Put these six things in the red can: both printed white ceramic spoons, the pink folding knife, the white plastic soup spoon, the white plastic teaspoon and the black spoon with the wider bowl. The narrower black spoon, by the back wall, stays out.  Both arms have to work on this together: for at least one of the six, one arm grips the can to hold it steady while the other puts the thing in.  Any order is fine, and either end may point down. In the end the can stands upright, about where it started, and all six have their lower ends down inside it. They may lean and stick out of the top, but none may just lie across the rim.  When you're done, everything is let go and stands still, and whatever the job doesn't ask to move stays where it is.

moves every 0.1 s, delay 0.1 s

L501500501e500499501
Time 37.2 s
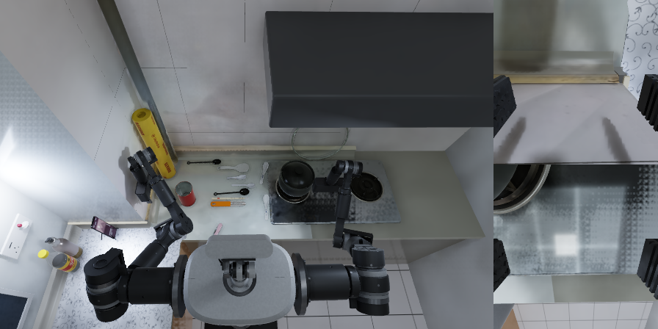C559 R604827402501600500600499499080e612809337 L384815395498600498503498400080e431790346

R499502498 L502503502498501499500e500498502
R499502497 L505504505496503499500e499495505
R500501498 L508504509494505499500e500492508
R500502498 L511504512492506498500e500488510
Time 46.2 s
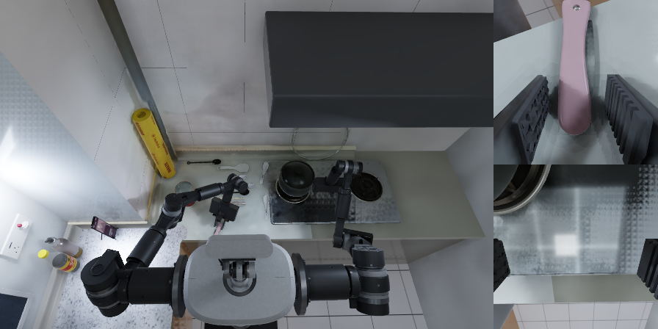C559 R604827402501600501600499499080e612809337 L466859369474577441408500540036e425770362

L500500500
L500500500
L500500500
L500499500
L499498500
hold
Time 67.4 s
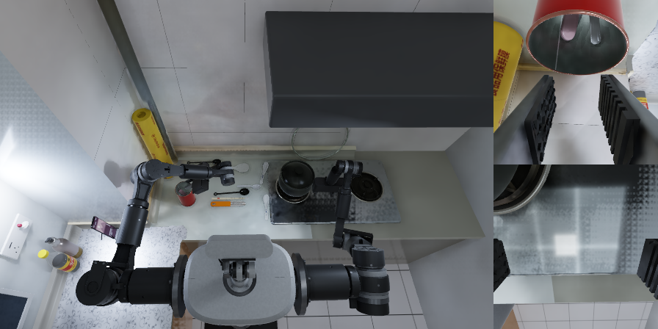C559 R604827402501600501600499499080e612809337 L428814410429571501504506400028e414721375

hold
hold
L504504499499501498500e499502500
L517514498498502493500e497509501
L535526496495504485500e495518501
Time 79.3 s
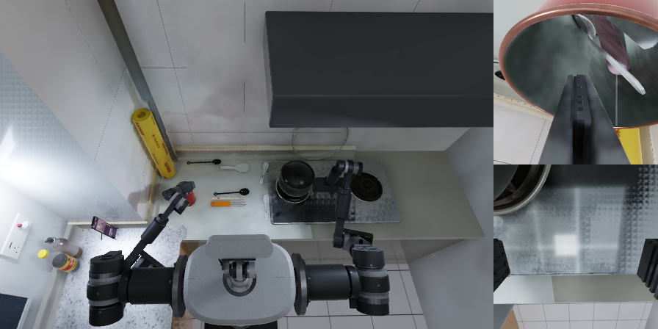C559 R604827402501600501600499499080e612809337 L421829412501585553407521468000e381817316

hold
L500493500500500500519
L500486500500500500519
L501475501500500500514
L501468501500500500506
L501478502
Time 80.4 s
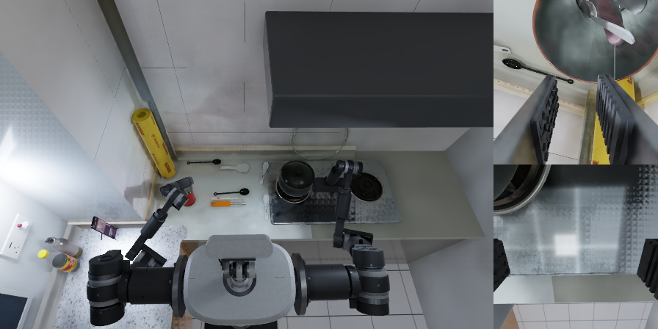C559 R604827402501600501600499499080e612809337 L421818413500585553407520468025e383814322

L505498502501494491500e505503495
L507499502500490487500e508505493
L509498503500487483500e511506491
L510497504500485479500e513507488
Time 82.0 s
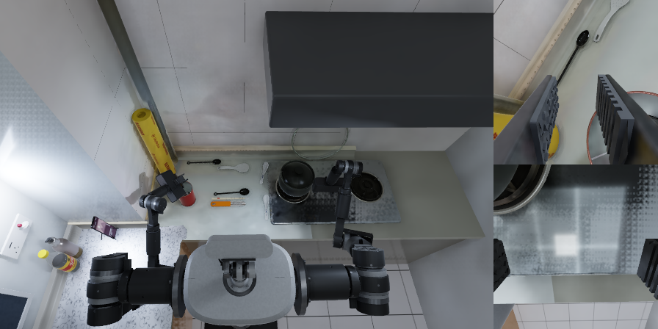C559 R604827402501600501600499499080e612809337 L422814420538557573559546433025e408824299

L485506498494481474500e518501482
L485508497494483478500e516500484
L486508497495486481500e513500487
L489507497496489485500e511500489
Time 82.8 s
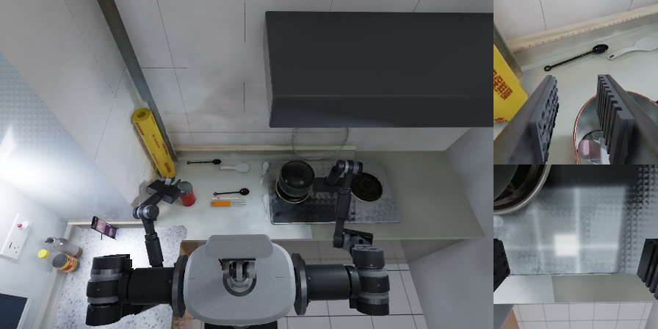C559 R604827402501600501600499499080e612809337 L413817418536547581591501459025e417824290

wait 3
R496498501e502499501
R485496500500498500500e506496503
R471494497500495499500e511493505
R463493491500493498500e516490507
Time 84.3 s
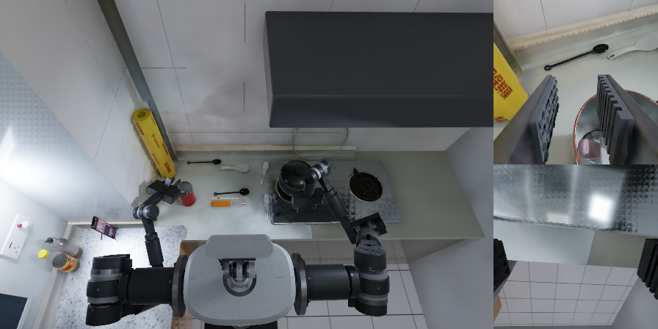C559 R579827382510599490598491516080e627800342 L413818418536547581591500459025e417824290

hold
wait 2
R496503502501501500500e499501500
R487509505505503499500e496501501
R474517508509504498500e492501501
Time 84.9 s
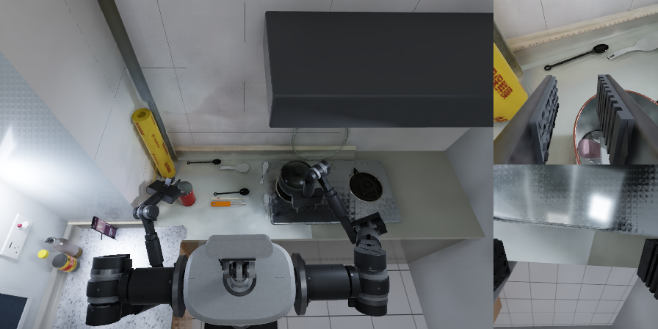C559 R578829382511599491599491514080e627799342 L413818418536547581591500459025e417824290

R463523509512505497500e488501503
R454526509515505498500e485501504
R446526508518504500500e484501504
R443525505519502502500e484500504
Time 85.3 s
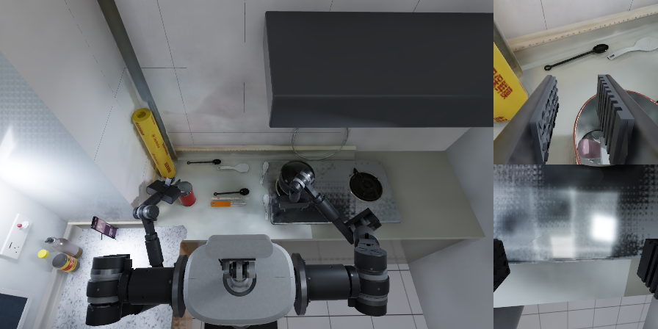C559 R562838387513599510599487502080e622800343 L413818418536547581591500459025e417824290

R442522501519500505500e485500505
R445518497517499507500e487499505
R452514493513498507500e488499505
R463509492510498505500e490499504
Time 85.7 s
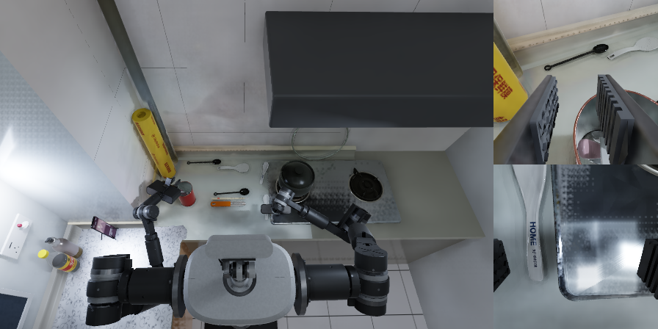C559 R539847388505593536600496497080e617800345 L413818418536547581591500459025e417824290

R478505494506498503500e493499503
R491502497e498499501
R498500500
hold
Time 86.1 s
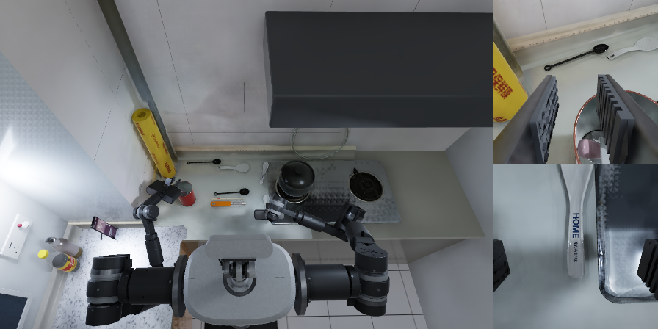C559 R531849385501591542600500498080e615799346 L413818418536547581591500459025e417824290

hold
hold
R500504499500500500460 L500504500
R500507499500500500460 L500508500
R500509499500500500460 L500510499e477505488
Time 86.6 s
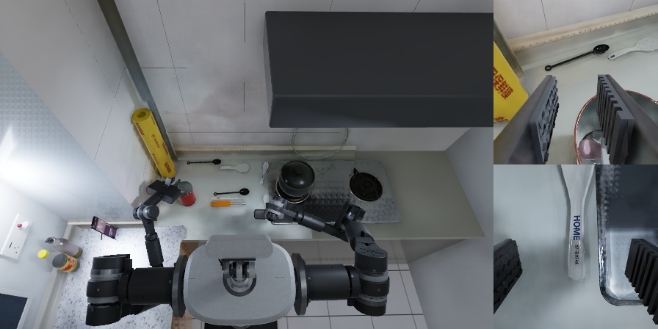C559 R531850386500590543600500499046e615799346 L413819418536547581591501459025e416824288

R500509499500500500479 L500509499e469506487
R500508498500501500491e503496504 L498512498
R500507498e503494506 L499510499
R501504501 L499507499e477503492
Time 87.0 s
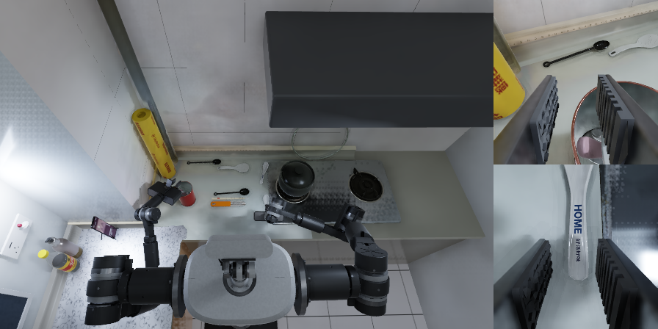C559 R531854385501590543600500498027e615799345 L413822418536546581591500459025e409826285

R501503501 L499506500e471503491
R500502500 L497508499
R500502500 L499507499
R500502499e502495505 L500505499e485501495
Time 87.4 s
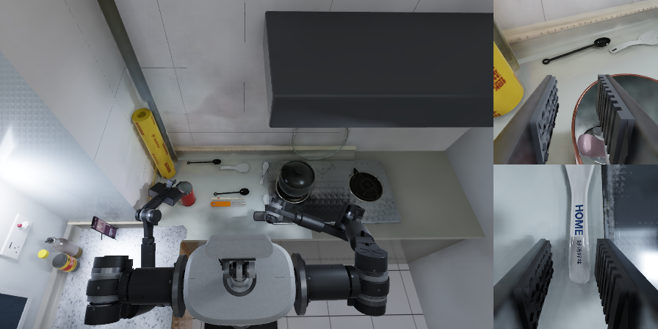C559 R530854385501590543600500498026e615799346 L413824418536546581591500460025e403826282

R500502500e502493507 L500505500e481501495
L498505499
R500501501 L499504499
L500503500
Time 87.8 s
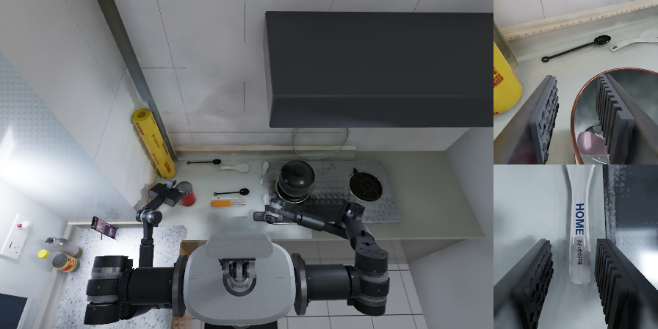C559 R530855385501590543600500498026e615797348 L413826418536546581591500459025e398827281

R500501499 L500503500e488500498
R500501499 L500503500e486500497
R500502500e502494506 L499504499
Re502493507 L499503500
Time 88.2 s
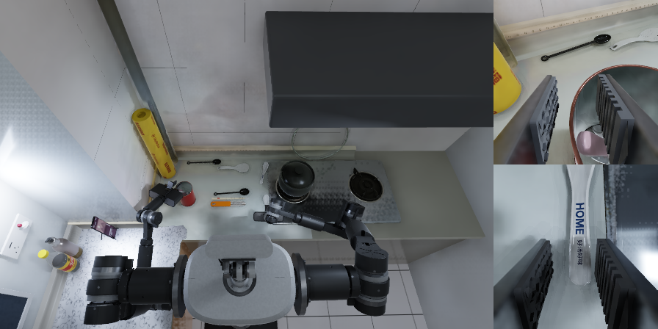C559 R530855385501590543600500498026e615797348 L413827418536546581591500459025e395827280

L499503500
R500501500 L500503500
L500503500
L500503500e491500498
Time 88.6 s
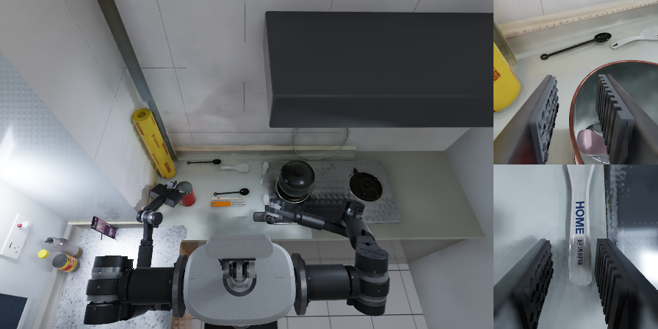C559 R530856385501590543600500498026e616795349 L413828418536547581591500459025e394826279

R500501500e502495505 L499502500e490500498
Re502494506 L499503499500500500494
R500501501 L500501499500500500494
L500501499500500500489
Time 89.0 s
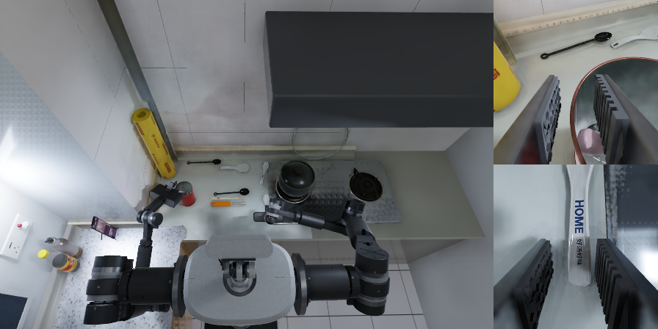C559 R531856385501590543600500498026e616794350 L413828418536546581591500460021e393826279

L500500500500500500489
L500500500500500500492
L500500500500500500494
L500500500500500500495
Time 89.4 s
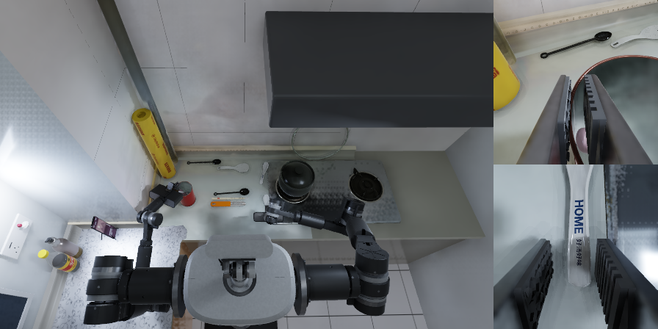C559 R531856385501590543600500498026e616794350 L413829418536546581591500460008e393826279

L500499501500500500495
L500500500500500500495
R501500500 L500500500500500500504
hold
R501501500
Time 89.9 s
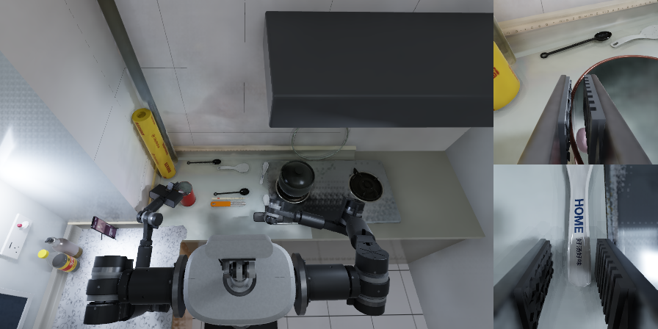C559 R531856385501590543600500498026e616794350 L413829418536546581591500460008e393826279

R501502500
R501502500
R500502500e501494505
R500503500e501494506
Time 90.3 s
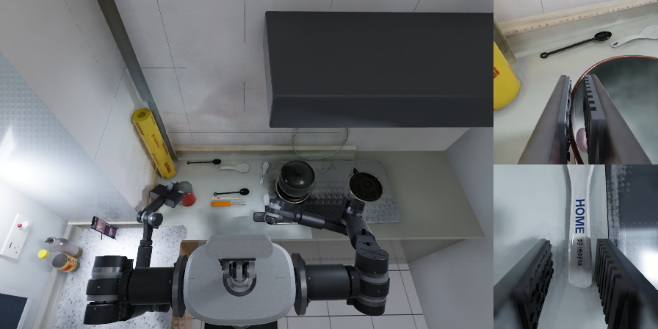C559 R531857385501590543600501498026e616794351 L413829418536546581591500460008e393826279

R501502502
R501502500
R500502500
R500502500
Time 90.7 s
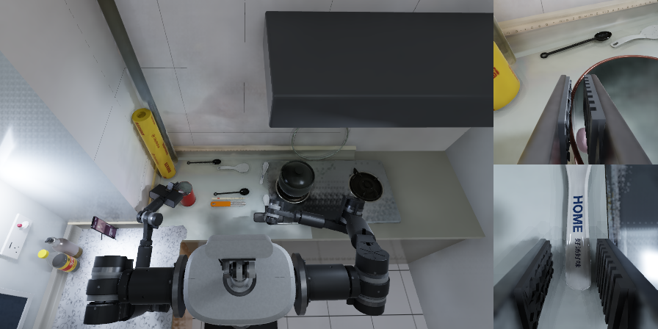C559 R531858385501590543600500498026e616793352 L413829418536546581591500460008e393826279

R500502500
R500503499
R500503500e501495504
R501503500e501494505
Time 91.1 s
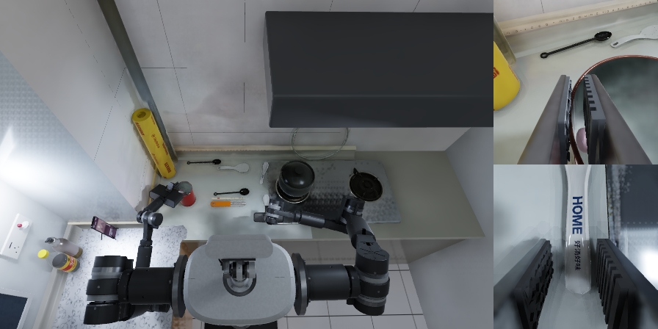C559 R531860385501591543600500497026e616793352 L413829418536546581591500460008e393826279

R501501501
R500502500
R500502500
R500500500
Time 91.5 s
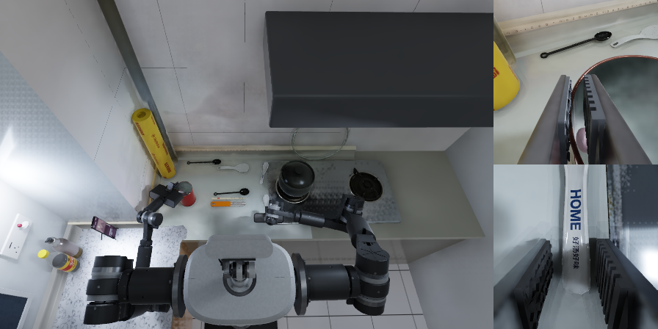C559 R531860385501590543600500498026e617792353 L413829418536546581591500460008e393826279

R500500500
R500500500
R501499499
R501498499
hold
R500499500500500500474
R500500500500500500474
R500500499500500500486
R501500499500500500486
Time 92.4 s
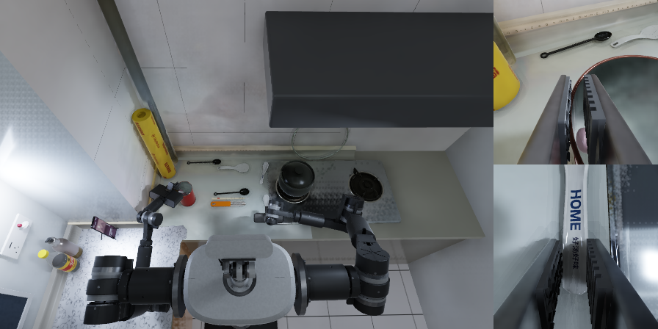C559 R531860385501590543600500498015e616791353 L413829418536546581591500460008e393826279

R500500500500500500486
R500494500
R500487500
R500472501
R500460501
R499473502
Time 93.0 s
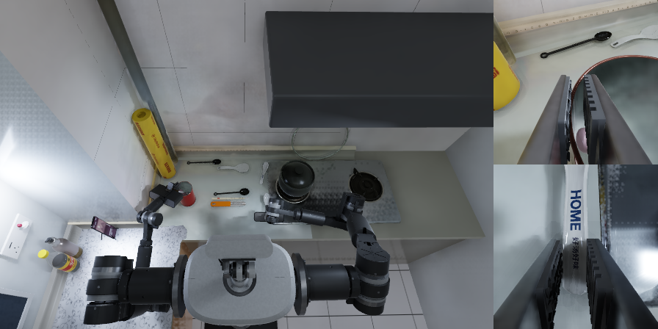C559 R531852384501591542600500498015e616789355 L413829418536546581591500460008e393826279

R498491503e500492506
Re500495504
hold
hold
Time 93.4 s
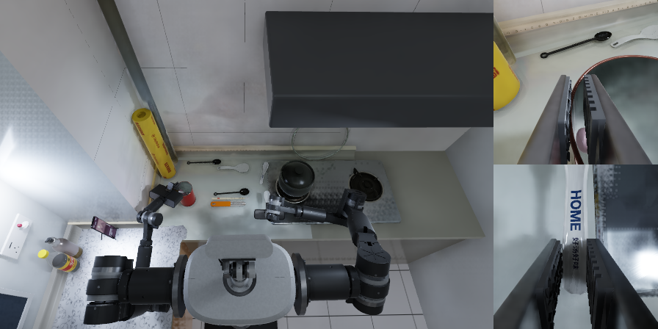C559 R531847385501590543600500498015e616786358 L413829418536546581591500460008e393826279

hold
R492499501499502503490e497500501
R467497505496507511490e486502502
R433492510491514522490e470504503
R403481514485520532490e456505504
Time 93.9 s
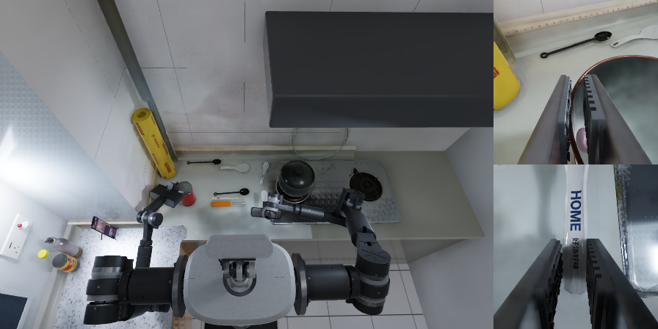C559 R521846387493592539599512489014e611787358 L413829418536546581591500460008e393826279

R382465517480526540490e446504503
R370446520474531545490e438501501
R369428522468533547490e433498498
R377415527464533547490e433495495
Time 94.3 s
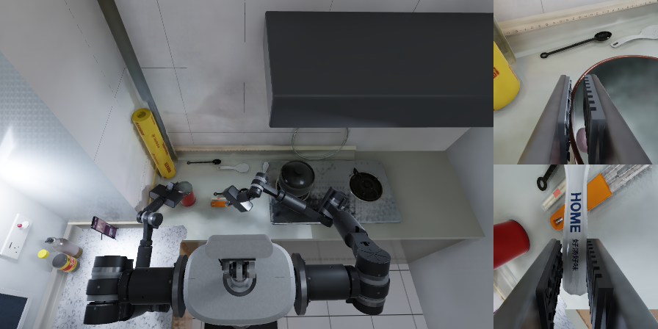C559 R472829394450584519563551442014e590787359 L413829418536546581591500460008e393826279

R392409531461532545490e436492493
R414412533461529541490e442490491
R438426531465523534490e452490491
R459446526472517525490e464491492
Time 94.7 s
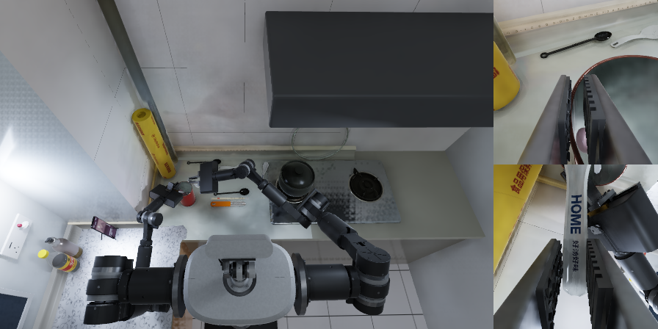C559 R431793407413548513499524403014e566784356 L413829418536546581591500460008e393826279

R477469516483510515490e478493495
R490488505494503506490e491497498
R498498500
hold
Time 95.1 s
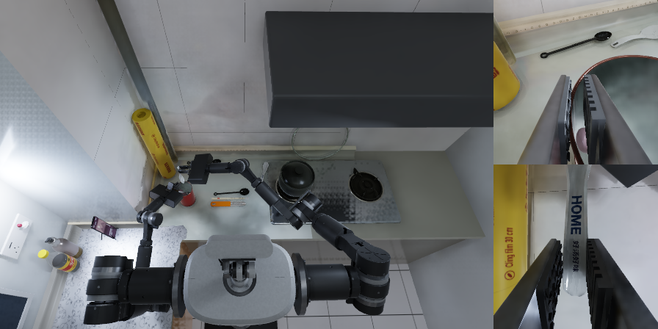C559 R423782412407534515484501401014e558782354 L413829418536546581591500460008e393826279

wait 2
R499505500e499500499
R498518501e498504496
R497535501499499500490e497508492
R497550501499498501490e495511488
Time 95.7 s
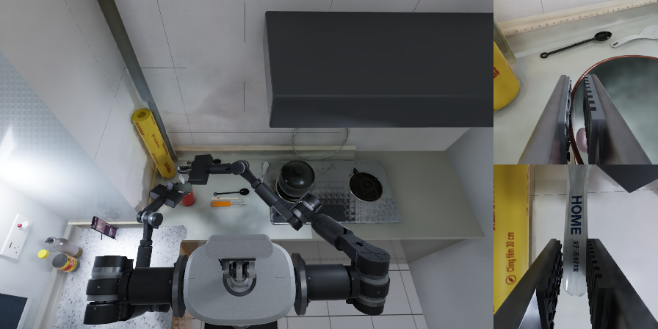C559 R422788413407533515485501401014e557784352 L413829418536546581591500460008e393826279

R499560501e495513486
R500564499498501500500e495513485
R502561497498502499500e496512486
R503550495e497510488
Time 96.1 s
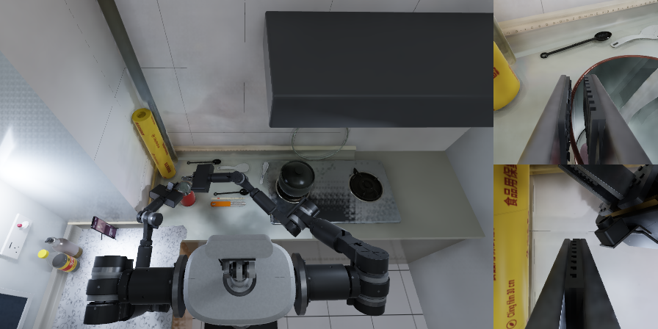C559 R423813414407533515485501401000e556788347 L413829418536546581591500460008e393826279

R500500500500500500500
R500500500
R501505501
R501509498
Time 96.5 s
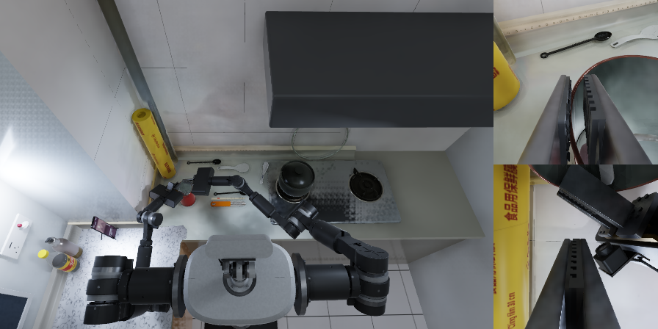C559 R422816413407532515485501401000e555789346 L413829418536546581591500460008e393826279

hold
hold
hold
R504493499500500500524
R508486498500500500524
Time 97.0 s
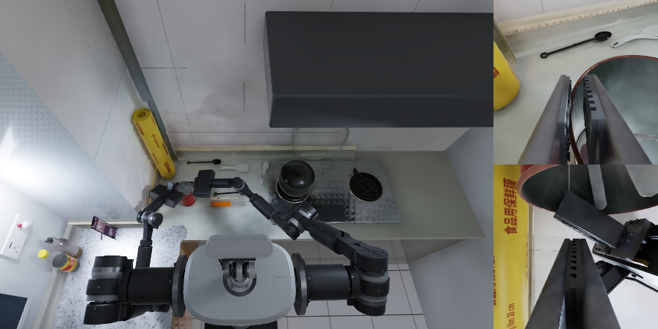C559 R423817413407533515485500401005e556790345 L413829418536546581591500460008e393826279

R512480499501500499521
R515477499501500499508
R516475499
R517476499e527496515
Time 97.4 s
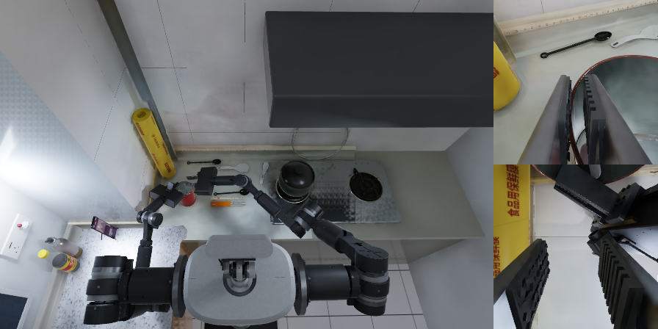C559 R428807411407533515484500401031e563791349 L413829418536546581591500460008e393826279

R511486500e519496512
R505497502
hold
hold
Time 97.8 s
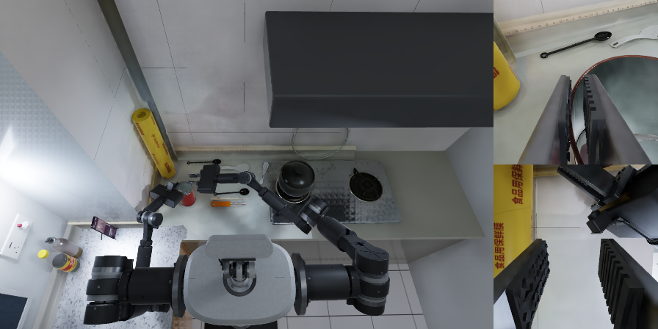C559 R431803411407533515485501401031e569790352 L413829418536546581591500460008e393826279

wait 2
R501505496503498497500e502498502
R506522488512491488500e507493508
R518544483523483476500e513485517
R537563486532476466500e519476524
R563576499537471458500e524469529
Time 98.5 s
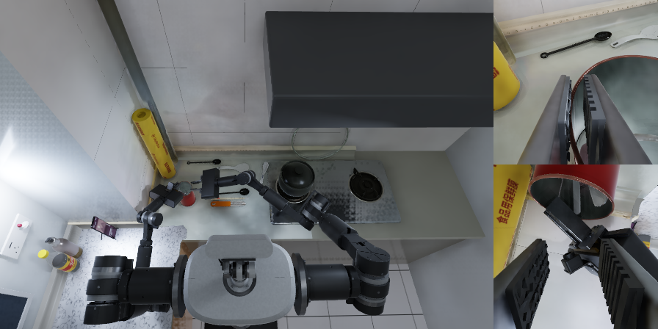C559 R436817405415552509506526404031e572786356 L413829418536546581591500460008e393826279

R593578520538469452500e528463531
R619567542537470448500e530459530
R635546561534472447500e529456528
R637520570529477449500e527457524
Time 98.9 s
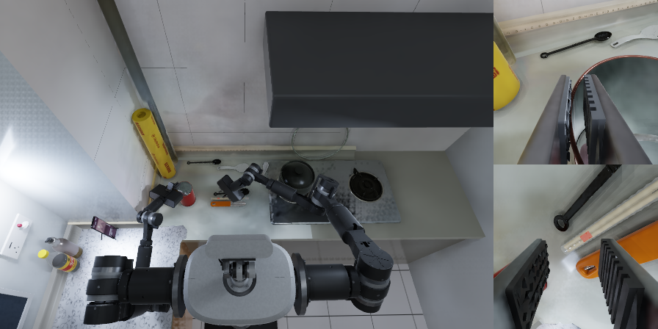C559 R476848415463591521572542445031e583772368 L413829418536546581591500460008e393826279

R626498568523483455500e524461518
R599485554516488465500e519469513
R561485534510494479500e512480508
R523492514504498492500e505491503
